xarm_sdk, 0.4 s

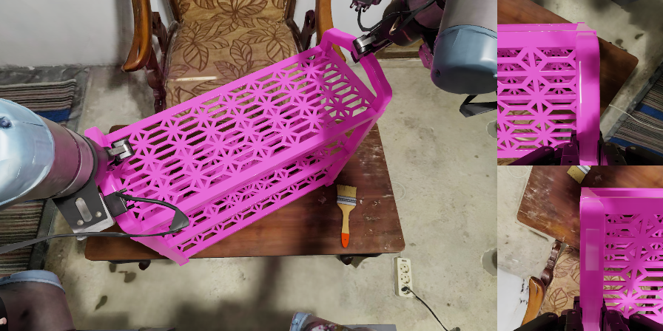R 586 -271 496, 38 19 -91, -45 89 -1, 19. L 339 201 496, 37 19 -91, -45 89 0, 19. Camera 135 -35 943, 42 -1 -91, -2 -100 0
right.set_servo_cartesian([585.6, -271.1, 495.8, -179.7, 25.0, -152.8])
right.set_gripper_position(184)
left.set_servo_cartesian([339.3, 201.4, 495.7, 179.8, 24.8, -153.1])
left.set_gripper_position(184)

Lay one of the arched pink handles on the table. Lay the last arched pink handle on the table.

right.set_servo_cartesian([585.5, -276.4, 525.6, -179.9, 24.8, -152.9])
right.set_gripper_position(3)
left.set_servo_cartesian([341.9, 207.2, 527.3, 179.8, 24.8, -153.1])
left.set_gripper_position(3)
